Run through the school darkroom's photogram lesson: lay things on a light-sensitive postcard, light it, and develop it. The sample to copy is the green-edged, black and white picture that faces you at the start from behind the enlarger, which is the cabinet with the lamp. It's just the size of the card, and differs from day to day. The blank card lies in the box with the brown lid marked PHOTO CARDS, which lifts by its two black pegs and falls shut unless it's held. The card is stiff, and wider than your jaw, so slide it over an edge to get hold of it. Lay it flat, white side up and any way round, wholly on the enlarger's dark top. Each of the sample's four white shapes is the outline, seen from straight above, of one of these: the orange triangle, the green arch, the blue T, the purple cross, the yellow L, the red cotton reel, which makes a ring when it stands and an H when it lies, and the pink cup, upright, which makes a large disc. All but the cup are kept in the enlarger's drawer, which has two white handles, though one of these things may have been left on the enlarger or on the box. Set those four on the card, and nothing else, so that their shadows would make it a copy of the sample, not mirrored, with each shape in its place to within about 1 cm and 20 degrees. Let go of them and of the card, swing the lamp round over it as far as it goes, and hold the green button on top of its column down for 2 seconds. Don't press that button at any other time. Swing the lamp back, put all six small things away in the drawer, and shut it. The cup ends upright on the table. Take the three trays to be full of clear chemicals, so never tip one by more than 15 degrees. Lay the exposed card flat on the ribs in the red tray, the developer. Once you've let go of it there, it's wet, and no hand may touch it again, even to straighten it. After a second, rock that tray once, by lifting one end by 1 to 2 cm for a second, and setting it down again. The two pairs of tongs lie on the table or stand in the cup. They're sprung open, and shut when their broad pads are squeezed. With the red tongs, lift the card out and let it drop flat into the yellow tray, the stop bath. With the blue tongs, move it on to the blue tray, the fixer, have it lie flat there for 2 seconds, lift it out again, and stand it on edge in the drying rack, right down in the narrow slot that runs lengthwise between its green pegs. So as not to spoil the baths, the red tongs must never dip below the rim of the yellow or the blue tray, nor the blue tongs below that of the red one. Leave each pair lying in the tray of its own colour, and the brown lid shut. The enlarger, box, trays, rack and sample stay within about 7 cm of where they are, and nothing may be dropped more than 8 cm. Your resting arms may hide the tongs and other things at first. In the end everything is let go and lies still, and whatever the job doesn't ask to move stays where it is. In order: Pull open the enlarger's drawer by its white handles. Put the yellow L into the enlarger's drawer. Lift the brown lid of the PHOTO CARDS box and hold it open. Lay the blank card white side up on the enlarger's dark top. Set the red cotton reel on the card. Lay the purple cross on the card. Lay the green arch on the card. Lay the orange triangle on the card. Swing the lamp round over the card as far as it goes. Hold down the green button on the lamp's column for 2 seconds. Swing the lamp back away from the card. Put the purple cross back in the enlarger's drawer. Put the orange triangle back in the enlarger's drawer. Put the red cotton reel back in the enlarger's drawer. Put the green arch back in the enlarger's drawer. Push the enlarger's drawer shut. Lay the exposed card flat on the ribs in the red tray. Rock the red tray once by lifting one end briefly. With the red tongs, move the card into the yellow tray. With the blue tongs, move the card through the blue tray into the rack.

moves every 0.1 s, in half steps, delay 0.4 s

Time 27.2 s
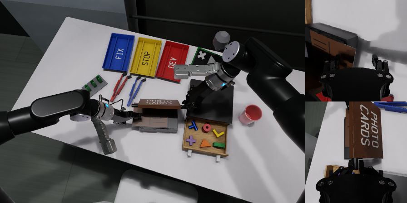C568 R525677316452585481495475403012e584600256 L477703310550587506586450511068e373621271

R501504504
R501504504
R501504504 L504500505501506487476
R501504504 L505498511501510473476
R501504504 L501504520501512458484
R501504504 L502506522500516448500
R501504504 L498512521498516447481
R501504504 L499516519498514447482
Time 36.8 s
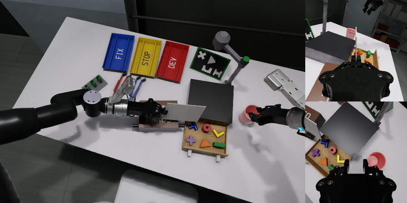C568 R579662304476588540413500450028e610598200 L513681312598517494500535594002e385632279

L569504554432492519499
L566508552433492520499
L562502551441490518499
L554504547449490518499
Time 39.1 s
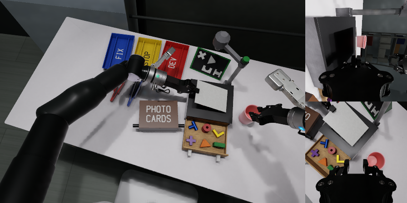C568 R580661304477588541413500450028e610597199 L543688334593530478470595506002e432638294

L499502498499500498509
hold
hold
hold
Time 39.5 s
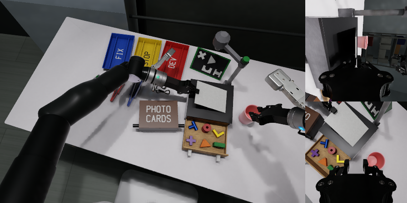C568 R580661304477588541413500450028e610597199 L543689334593531479470595506008e433639294

hold
L498508499501500512500
L496516499504500522500
L495510504507500525500
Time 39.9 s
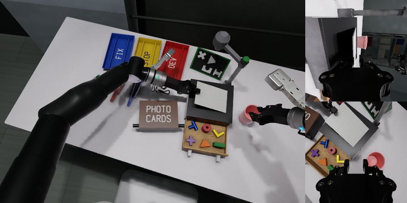C568 R580661304477588541413500450028e610597199 L543689334593530479471595506013e433639294

L495512505508500529500
L495514504508502531500
L496514501508502531500e514502498
L499508502506500523500e515512494
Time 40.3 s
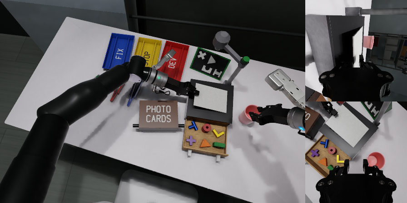C568 R580661304477588541413500450028e610597199 L542693333589540480460592507013e433638294

L506500498501500512500
L494496500502500506500
L485488504
L477484508500500500507e482514495
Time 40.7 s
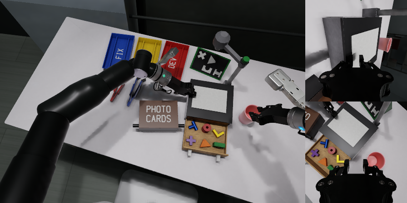C568 R580661304477588541413500450028e610597199 L540697334578561482441580512013e434636295

L479478508500500500507e485518492
L483472505499498498505
L481470505
L487480506
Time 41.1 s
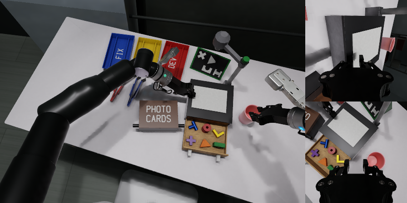C568 R580661304477588541413500450028e610597199 L538697334575564482437577513014e433637295

L495488505
L501494502
L501496502
L501496502
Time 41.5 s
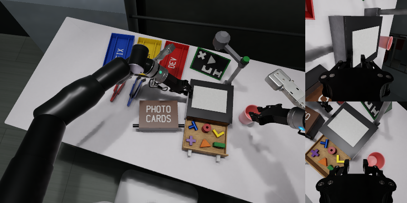C568 R580661304477588541413500450028e610597199 L534692335575564482437577512019e430638294

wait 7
R471494500509512504515 L485472492501502498500
R442488501521524507515 L471444483
R419532493525528510510 L463446442512512482500
R412574491530532510500 L471454396517524462500
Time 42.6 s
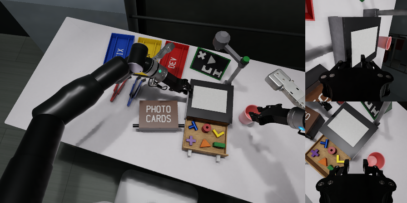C568 R580661304477588541413500450028e610597199 L534691335575564483437577512019e428639294

R416616480522528511500 L461486372521530463500
R423630477515522510500 L466490368523530463500
R436634480512518507500 L469494363522532461500e418540427
R443636480508514506500 L467492364520532461500e415514438
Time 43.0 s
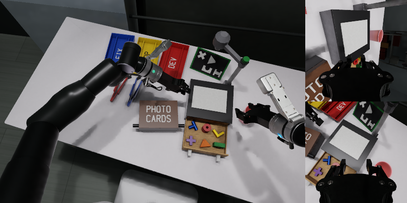C568 R568662307482578560406503467041e610599196 L529682328579558482445581521019e420646289

R456612483504508505500 L464494361524534460500e414498445
R470584488501506504500e491556536 L462496353524534460500
R488544493e495536512 L462498353523534463500
R494520493 L463498359523534465500
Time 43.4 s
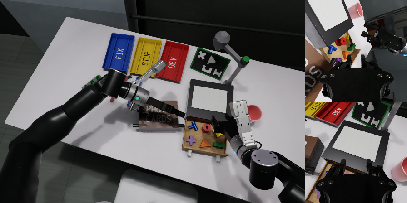C568 R556684307490566575401502485041e610606202 L523678304588539473475586545019e404656275

L465494364523532463500
L465494364521532463500
L466496370520532466500
L468494376520530468500
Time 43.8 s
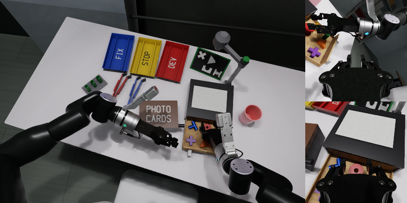C568 R551698304491565576401500489041e609615210 L516675278589520459512577563019e389654265

L476496405516522475500
L480496429510516483500
L490500463504508491500
L496502485
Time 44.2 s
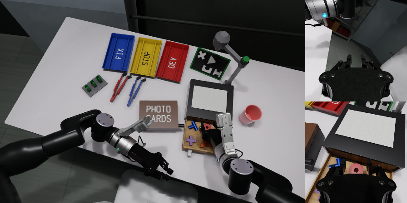C568 R551698304491565576401500489041e609615210 L510673253581506442545557569019e383653260

L499502496
L499502496
L499504496
L499504496
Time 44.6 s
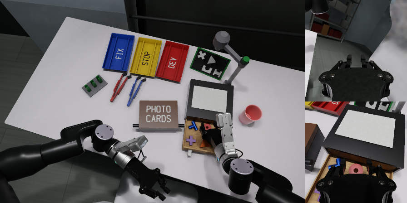C568 R551698305491565576401500489041e609615210 L507672241576501435557546568019e381653257

L499502496
hold
L499502498
L499504498
L499502496
L499502496
hold
R499518498
R500536494
R500546492
R498544492
R497526497
R496512495
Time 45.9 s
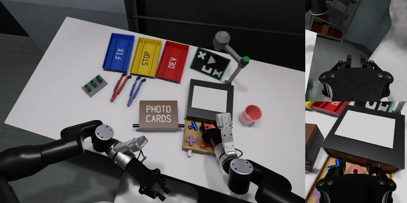C568 R551700305492564576401500489041e609616210 L507672241576501435557546568019e381653257

R498502499500500500460
R498502499500500500460
R497502497500500500469
R499502496500500500469
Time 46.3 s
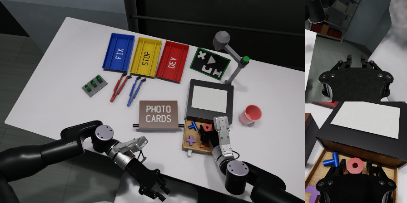C568 R551706304492564576401500489041e608619212 L507672241576501435557546567019e381653257

R499502496498500501469
R499502496
hold
hold
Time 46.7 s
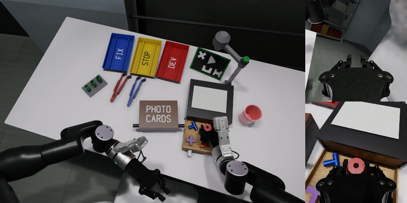C568 R551706304492564576401500489032e608619212 L507672241576501435557546567019e381653257

hold
hold
hold
hold
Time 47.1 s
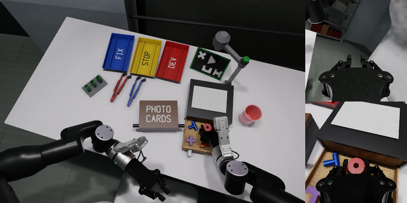C568 R551706304492564576401500489032e608618212 L507672241576501435557546567019e381653257

R499470498
R499438498498498499490
R503426495490484486490
R505430488479474475490
R508442492473468470490
R506448498473466470490
R510460508473466468490
R509466518473464468490
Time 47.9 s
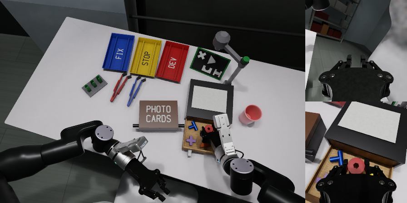C568 R550698300491573568402505481032e610613209 L507672241576501435557546567019e381653257

R512472528471464469490
R513474534471464469490
R515480541470464467490
R517486541470464467490
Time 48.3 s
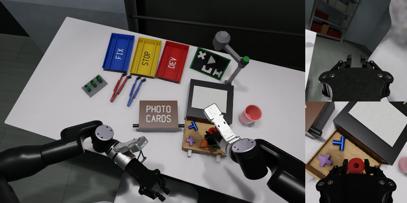C568 R552692296494589546413518455032e609606214 L507672241576501435557546567019e381653257

R519488547470464465490
R524488551469464463490e385384617
R526492565469464463490e357394614
R537494575471462462490
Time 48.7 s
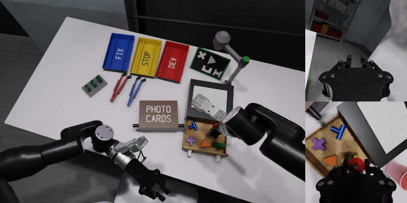C568 R555690300506597522433520429032e602598232 L507672241576501435557546567019e381653257

R536502577472464464490
R534508578472466466490
R521510563479474475490e421548551
R512510544486482481490e460554530
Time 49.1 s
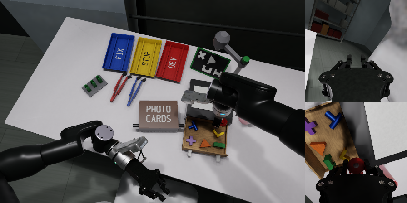C568 R560690308525597501458512410032e581582253 L507672241576501435557546567019e381653257

R499512519493492496490
R492508508
R495500504
R497500503
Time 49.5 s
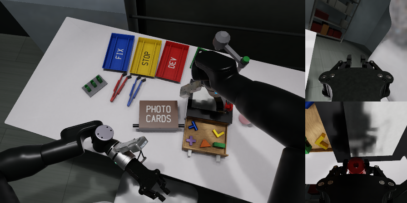C568 R566691320545589491479501402032e560584266 L507672241576501435557546567019e381653257

R497500503
R497500503
R497500503
R497500503
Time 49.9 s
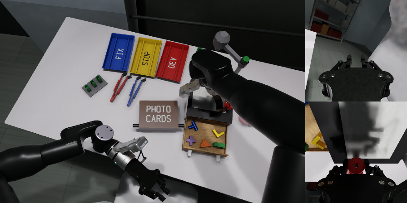C568 R566692322546588490481499402032e559587268 L507672241576501435557546567019e381653257

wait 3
R496512501
R493526504
R494522502
R498508501e508516500
R500504500502500499514e512510499
R499504496500502500508
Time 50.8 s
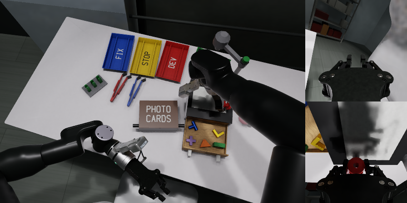C568 R566694322546588491481499402032e558588268 L507672241576501435557546567019e381653257

R501504496498502501506
hold
hold
hold
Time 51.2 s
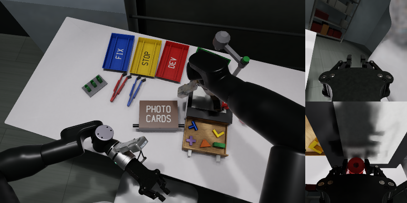C568 R565695323546588491481500402036e559591268 L507672241576501435557546567019e381653257

hold
hold
hold
hold
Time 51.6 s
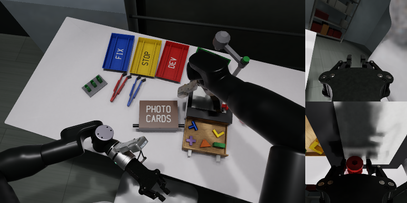C568 R565695323546588491481500402040e559590268 L507672241576501435557546567019e381653257

hold
R499472498
R499444498
R488442493499480504485
R477458484494462510485e544456471
R467478472492450515490e552468469
R462494467490448517500
R462502467490446515500
R462506467490444515500
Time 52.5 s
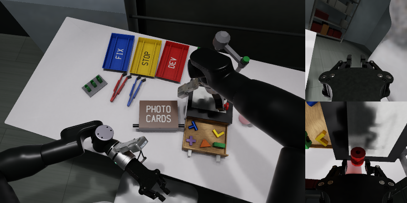C568 R564688321545589493490497401032e561584266 L507672241576501435557546567019e381653257

R464510466490444515500
R463514464490446515500e541502476
R464518466490446515500e542512478
R459526464488446518500
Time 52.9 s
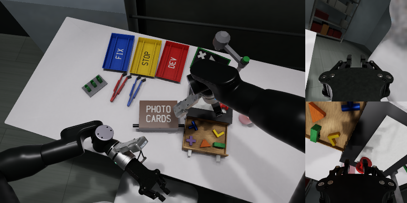C568 R556687314536593501529490405026e569579260 L507672241576501435557546567019e381653257

R459528464488448518500
R461530463490446517500
R465536462490446515500e532534489
R464540460487446514500e531544493
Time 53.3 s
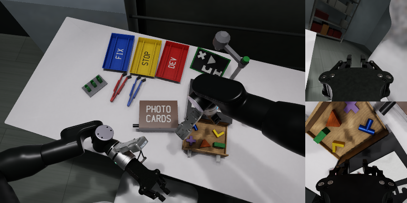C568 R549690308525597506565488425026e576579256 L507672241576501435557546567019e381653257

R462546461488450516500
R461546465488452516500
R474536472491466511500
R483526482496478507500e511532501
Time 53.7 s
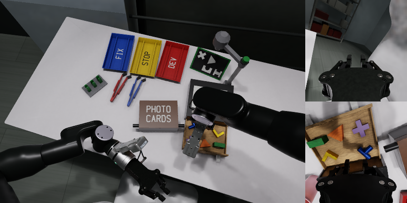C568 R542697301512599506590492458026e580582255 L507672241576501435557546567019e381653257

R490512492497488505500e512524497
R493504496
hold
hold
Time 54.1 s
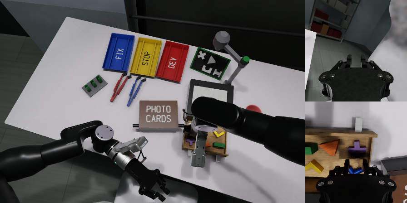C568 R536704295502600501599498487026e582588255 L507672241576501435557547567019e381653257

hold
R500512500
R501526498
R499534498
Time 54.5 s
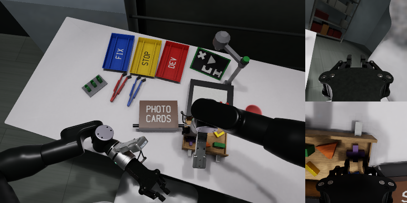C568 R535706294500600500600500490026e583591255 L507672241576501435557547567019e381653257

R498532499
R498518499e502522501
R498508499e506514498
R498502501500500500474
R500500500502500499474
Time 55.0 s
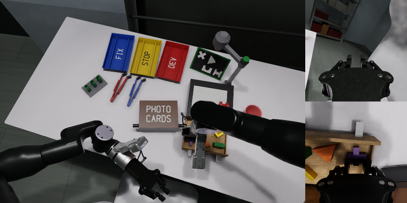C568 R535710294500600500599500490026e583593256 L507672241576501435557547567019e381653257

R501498502502500499485
R498500501500500500491
R498500501500498500491
R500500500500498500491
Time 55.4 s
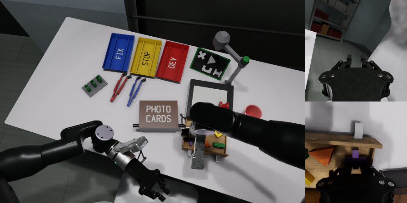C568 R535712294500600500599500490013e584596256 L507672241576501435557547567019e381653257

hold
hold
hold
hold
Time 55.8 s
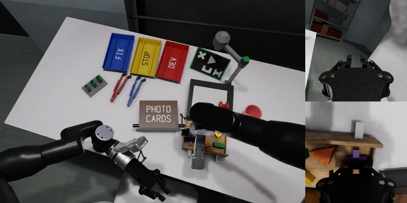C568 R535712294500600500600500490010e584595256 L507672241576501435557547567019e381653257

R499468502
R499436504500502500491
R509416539502518501491
R519412569502534501491
R532420601504548499491
R534430617503554497491
R534448623503558497491e466510528
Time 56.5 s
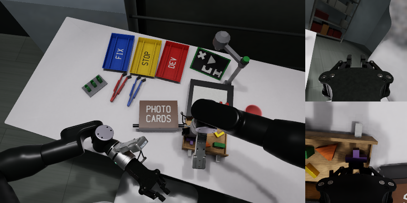C568 R535704294500600499599500488010e584592255 L507672241576501435557547567019e381653257

R532458624504560499491e458520536
R530480618502560501491
R532492616502558499491
R524506587500544500491
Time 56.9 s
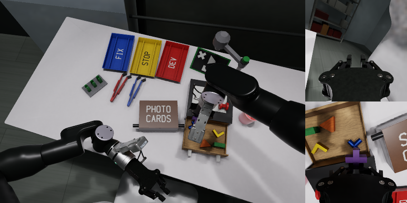C568 R541690313500600499589499455010e581588256 L507672241576501435557547567019e381653257

R513512563500532500491
R504510530498516501491
R498504509
R498502501
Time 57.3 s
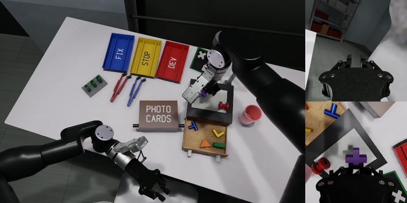C568 R547685336500600501564500423010e571594264 L507672241576501435557547567019e381653257

hold
hold
hold
hold
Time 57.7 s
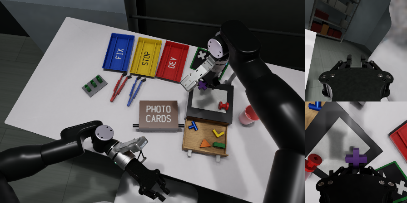C568 R549686342500600500556500417010e565599267 L507672241576501435557547567019e381653257

R498516501
R498532501
R498540501
R502542499
R502538499
